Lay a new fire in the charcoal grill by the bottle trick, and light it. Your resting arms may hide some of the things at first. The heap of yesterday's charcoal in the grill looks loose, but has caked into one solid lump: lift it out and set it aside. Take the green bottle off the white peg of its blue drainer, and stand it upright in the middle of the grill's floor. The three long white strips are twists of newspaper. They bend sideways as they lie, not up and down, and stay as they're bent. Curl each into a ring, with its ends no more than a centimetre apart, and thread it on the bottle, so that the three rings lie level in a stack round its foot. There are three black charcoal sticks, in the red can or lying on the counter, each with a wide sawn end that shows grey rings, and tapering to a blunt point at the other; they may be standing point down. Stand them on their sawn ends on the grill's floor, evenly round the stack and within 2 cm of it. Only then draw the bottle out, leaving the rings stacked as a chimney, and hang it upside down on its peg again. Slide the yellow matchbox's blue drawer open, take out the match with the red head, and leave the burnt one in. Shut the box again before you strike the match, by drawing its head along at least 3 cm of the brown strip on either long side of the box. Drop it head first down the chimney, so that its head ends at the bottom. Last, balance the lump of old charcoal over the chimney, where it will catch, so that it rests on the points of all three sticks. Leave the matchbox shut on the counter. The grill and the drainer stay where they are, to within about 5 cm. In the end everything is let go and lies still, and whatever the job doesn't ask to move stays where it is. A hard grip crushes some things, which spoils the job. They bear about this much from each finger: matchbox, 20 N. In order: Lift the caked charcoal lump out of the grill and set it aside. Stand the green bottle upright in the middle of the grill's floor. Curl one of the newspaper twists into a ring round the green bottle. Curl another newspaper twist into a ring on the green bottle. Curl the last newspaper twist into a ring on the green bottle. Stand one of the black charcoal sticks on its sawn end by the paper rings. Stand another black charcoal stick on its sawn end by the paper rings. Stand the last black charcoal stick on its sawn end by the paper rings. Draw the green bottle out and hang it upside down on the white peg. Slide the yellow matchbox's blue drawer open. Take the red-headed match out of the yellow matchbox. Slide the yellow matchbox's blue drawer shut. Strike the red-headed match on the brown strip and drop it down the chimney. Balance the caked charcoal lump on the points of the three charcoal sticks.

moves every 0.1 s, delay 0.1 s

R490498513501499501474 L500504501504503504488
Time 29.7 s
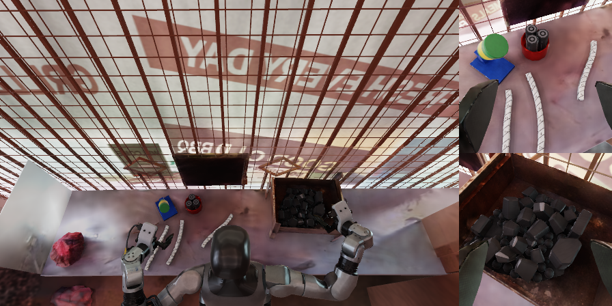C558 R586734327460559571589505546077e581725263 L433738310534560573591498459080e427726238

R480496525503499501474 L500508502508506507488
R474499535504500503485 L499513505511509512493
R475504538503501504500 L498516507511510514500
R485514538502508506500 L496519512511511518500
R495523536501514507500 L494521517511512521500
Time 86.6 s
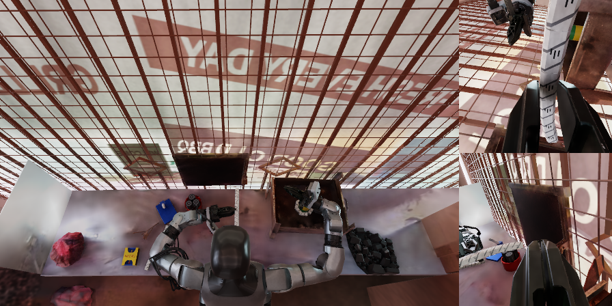C558 R540715342407500537536520591000e579726280 L507734331597480511521597489014e432750295

R460500480491482482500 L523447507489506481490e526506523
R470502479492485481500 L519451504491507483490e525504520
R480504479493489481500 L515454502492507486490
R485502479494491482500 L512454501494507487490
R492504480494494484500 L507469500495505491490
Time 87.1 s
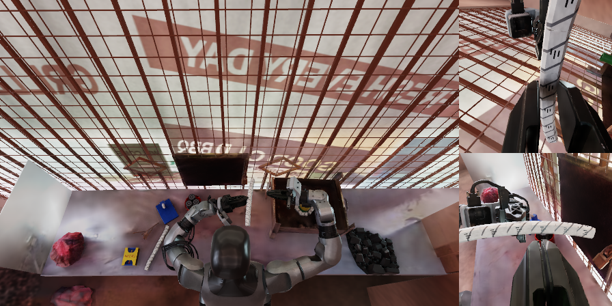C558 R528712333405527516521519596000e577718285 L516716332592461505539589475014e440751303

R495503481494494485500 L503483500497503495490
R498504489496497491500 L499490499499501497490
R500504496497499495500 L499491498500501497490
R501505500 L499490497500501497490
R501503501 L499490496501502497490
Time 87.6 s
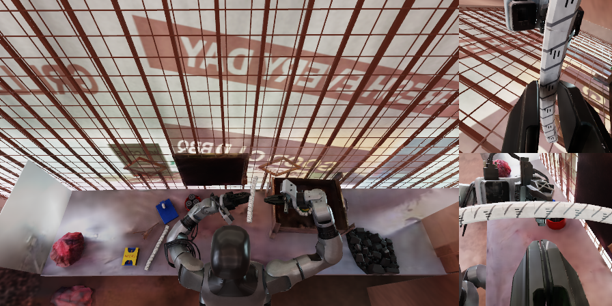C558 R527712329408537510519520596000e576714285 L516715333592460506540588473014e442751305

R501502501 L499491497501501497490
R501502501 L499494498
L499497500
hold
hold
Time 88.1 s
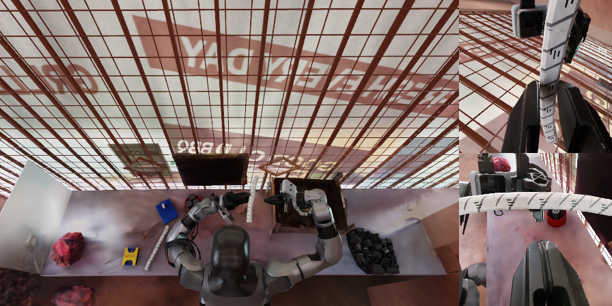C558 R527713329408538510519521596000e576714286 L516713332591458505541587473014e442751304

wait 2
R499498509501502499500 L501502487
R499497518502504498500 L502505474
R500498524502505497500 L503507463
R502500527501507496500 L504507462
R497503523501505497500 L510502468
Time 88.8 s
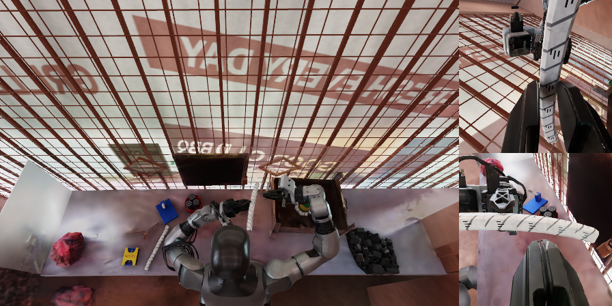C558 R526711336409539516524516596000e574714291 L517714321590457505543586472014e440753302

R493506519500504497500 L516498473
R495512509500503498500 L514492487
R498513502 L507487497
R502514493 L499483509
R501510488 L494480513
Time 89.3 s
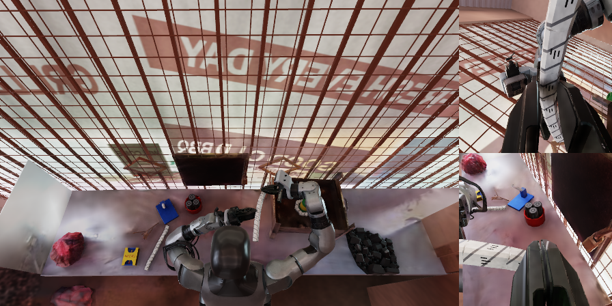C558 R526717340412542520530517594000e574716291 L520708317590458504542587475014e441752303

R501508485502498501500 L493482520e504493508
R499506484502497501500 L494485522e506494508
R497502483502497501500 L496489524
R496499483502498501500e506495481 L499494524
R494496484502498501500e505493483 L502499522
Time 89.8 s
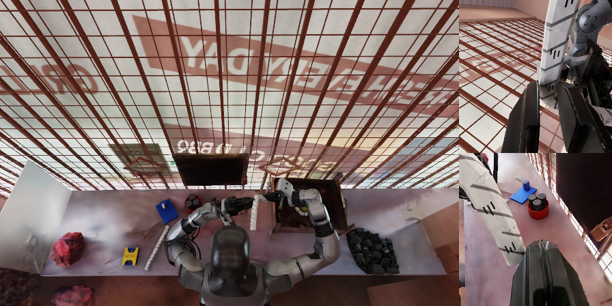C558 R527721334412543520530516594000e577717285 L518702326590457504542587474014e443749306

R493495485502498502500 L504503519
R498491487501498502500 L497512516
R505485488 L490520514
R500480486 L497528518
R493479485 L508529521
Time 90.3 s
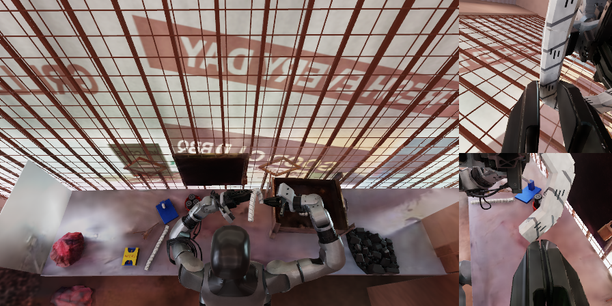C558 R527718329411542520528515595000e578714281 L516706332590456505543586472014e446750308

R488479483 L517533522
R487480482 L519535523501499503490
R487481483 L520536523501500503490
R487482483 L520535522502500504490
R486492488 L522524515502500504490
